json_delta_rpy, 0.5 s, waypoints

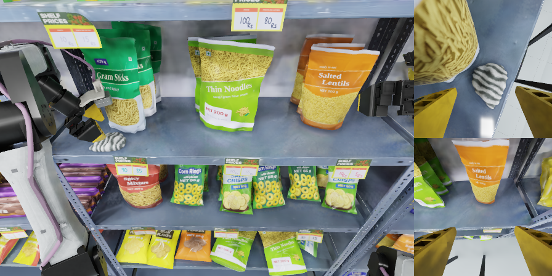R 271 -327 203, 83 -1 -55, -2 -100 -1, 94. L 378 382 65, 25 -46 -86, -91 -41 -4, 94. Camera -137 47 427, 79 3 -62, 2 -100 -1

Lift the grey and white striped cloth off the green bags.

{"left": {"position": {"x": -5.0, "y": -6.5, "z": -0.6}, "rotation": {"roll": -1.6, "pitch": 2.0, "yaw": -1.0}}}
